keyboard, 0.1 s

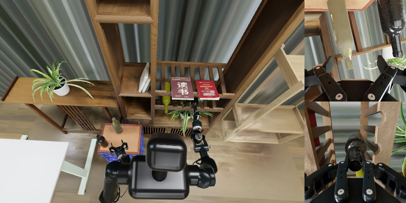R 379 1214 650, 7 6 100, -1 100 -6, 30. L -298 1337 418, -42 32 85, -91 -20 -37, 86. Camera 897, 0 85 52, 100 0 0

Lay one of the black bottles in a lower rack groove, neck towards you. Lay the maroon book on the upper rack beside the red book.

R> f6 w10 k1 x30 L> a12 f5 s2 q2 l3
